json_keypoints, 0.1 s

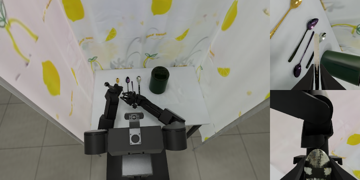R 393 80 186, 9 88 46, 41 -45 79, 36. L 488 92 145, 66 -45 -61, 39 -48 78, 11. Camera -198 -1 1287, 50 -1 -87, -5 -100 -2
{"right": {"points": [382.4, -25.5, 130.6, 381.3, 93.2, 163.7, 404.3, 67.7, 208.2]}, "left": {"points": [409.6, 145.3, 218.3, 494.5, 84.3, 157.4, 482.4, 99.2, 133.4]}}

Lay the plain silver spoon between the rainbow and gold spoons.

{"right": {"points": [382.4, -25.6, 130.7, 388.8, 84.9, 178.1, 396.9, 75.8, 193.9]}, "left": {"points": [409.7, 145.5, 218.0, 492.5, 87.1, 152.9, 484.6, 96.8, 137.3]}}
